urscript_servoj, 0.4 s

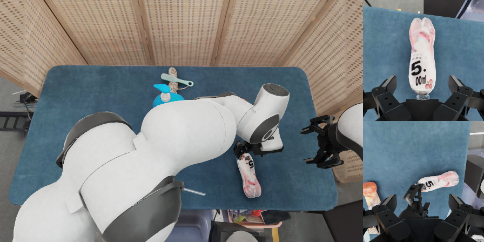R joints -4 -27 -21 -147 4 116 21, 352 -373 285, 0 24 -97, -100 1 0, 85. L joints -34 33 -17 -103 -12 124 79, 345 -257 113, -36 -9 -93, -23 97 0, 85. Camera 158 2 881, 37 3 -93, 10 -99 1
servoj([-0.0683, -0.4735, -0.3626, -2.5668, 0.0629, 2.0282, 0.3751]) # right
rq_move(0) # right
servoj([-0.5969, 0.5716, -0.2991, -1.7981, -0.2095, 2.1617, 1.3859]) # left
rq_move(0) # left

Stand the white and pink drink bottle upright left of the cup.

servoj([-0.0689, -0.4744, -0.3624, -2.5672, 0.0629, 2.0284, 0.3751]) # right
servoj([-0.6272, 0.6615, -0.3031, -1.8457, -0.2007, 2.3130, 1.3778]) # left
